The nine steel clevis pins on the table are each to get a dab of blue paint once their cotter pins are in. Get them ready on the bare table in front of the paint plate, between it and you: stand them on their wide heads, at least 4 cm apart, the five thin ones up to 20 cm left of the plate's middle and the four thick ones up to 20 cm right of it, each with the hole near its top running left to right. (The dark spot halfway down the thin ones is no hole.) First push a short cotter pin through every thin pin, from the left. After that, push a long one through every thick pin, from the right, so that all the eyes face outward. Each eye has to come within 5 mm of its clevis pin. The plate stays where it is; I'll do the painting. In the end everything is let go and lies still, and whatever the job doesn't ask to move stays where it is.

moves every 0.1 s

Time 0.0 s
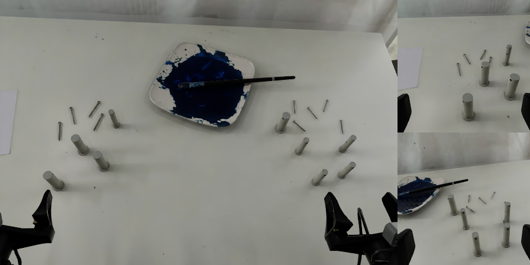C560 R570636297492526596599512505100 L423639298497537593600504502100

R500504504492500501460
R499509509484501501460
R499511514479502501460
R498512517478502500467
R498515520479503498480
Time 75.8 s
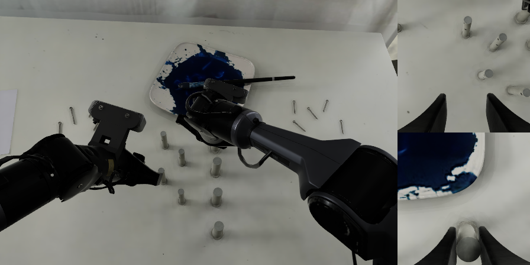C560 R513668342514594530593499463019 L470645316519589542594496466034

R495492505504500500490 L484501532501495500500
R496490505504499500490 L480503537500494500500
R497490504504499500490 L486501529500496500500
R497490504504499500490 L487503529500497500500
R497491503503499501490 L485505533500496500500
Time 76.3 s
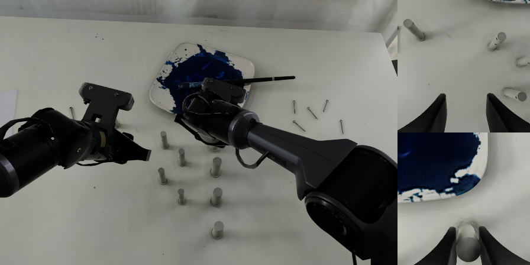C560 R512668343514594532593499463019 L463648327513590541596499472034

R498493502 L482507538500496500500
R499494501 L487504530501497499500
R499496501 L488506530500497499500
R499498501 L487509533500497500500
L485511537500497500500
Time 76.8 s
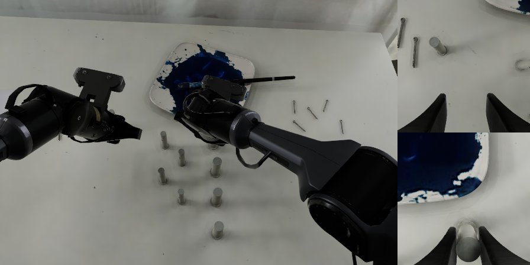C560 R512666343513593534593500463019 L456653339509592539597500477034

L489507530
L492506526501498499500
L494506524
L495506522501499499500
L496505520
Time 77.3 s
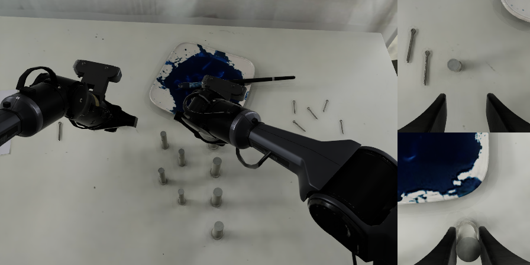C560 R512666343513593534593500463019 L452659347507593537598501478034

L497503518501499499500
L497501516
L497500514
L497500512501499498500
L498500513
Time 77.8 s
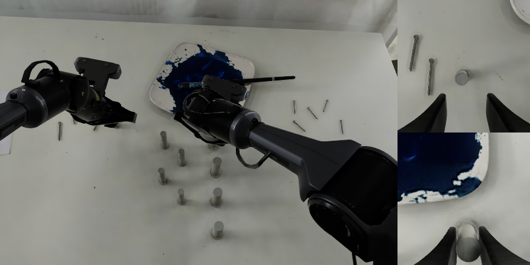C560 R512666343513593534593500463019 L451662351507593536598501479034

L498500513
L499498510
L499496508
L500495507
L500495507
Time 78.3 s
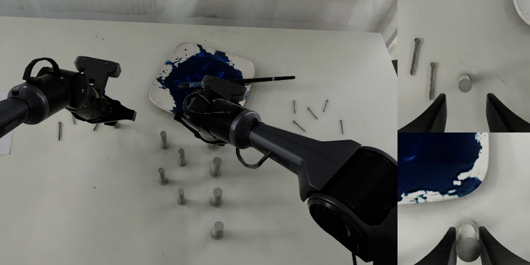C560 R512666343513593534593500463019 L451663352507593535598501479034

L500495506
L500495506
L500496505
L500497504
L500498502
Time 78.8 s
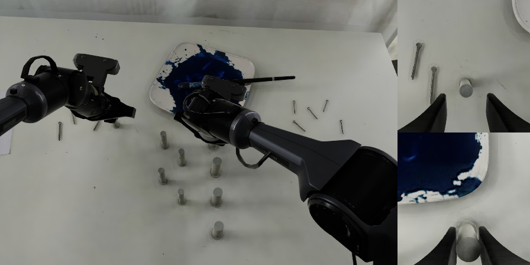C560 R512666343513593534593500463019 L451662354508593537598500479034

hold
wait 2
R500502500 L501506502
R500504500 L501511505
R500505500 L501514505
R500506500 L501511504
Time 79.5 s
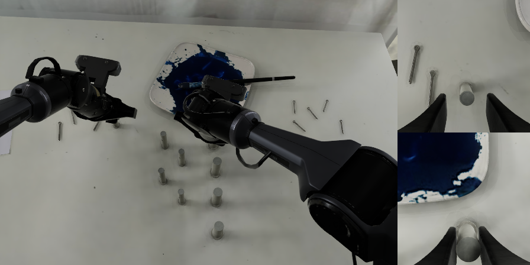C560 R512666343513593534593500463019 L451664355508593537598500479034

R500507500 L501509503
R500508500 L501508503
R501509499 L502508503
R501510499 L502509503
R502510499 L502509503
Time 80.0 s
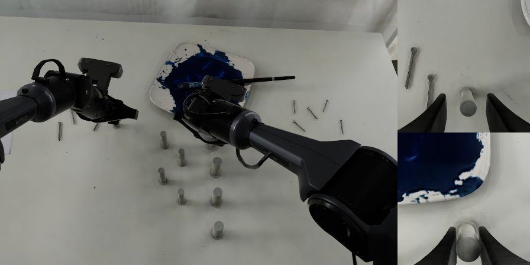C560 R512666343513593534593501463019 L451667356508593537598500480034

R502510499 L502507503
R502509499 L502504501
R501508499 L501502500
R501508500 L501501500
R502508500
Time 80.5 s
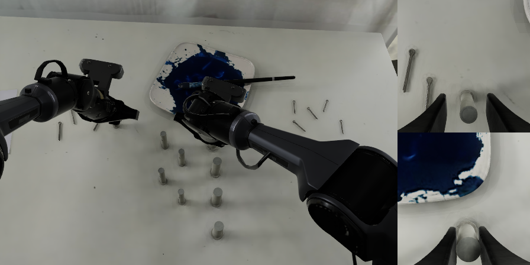C560 R512668343513593534593501463019 L451669357508592537598500480034

R501506499
R501503499
R500501500500500499521 L501500500500500501473
R500501500500500500521 L501500500500500501473
R500501500500500500514 L500500500500499500487
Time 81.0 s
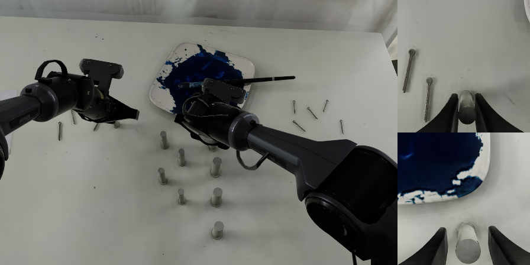C560 R512668343513593534593500463038 L451669357508592537598499480013

L500500499499499500495
L500500499499500501495
L500500499500500501495
hold
hold
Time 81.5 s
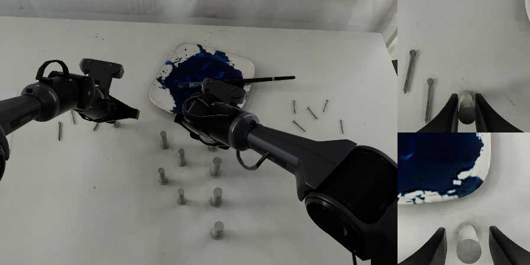C560 R512668343513593534593500463039 L451669358507592537598500480013

hold
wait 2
R499481495501500501500 L506485483499499499490
R498462491502500502500 L512470468
R501451491504499504500 L515469460499498499490
R504448492505499506500 L515475459
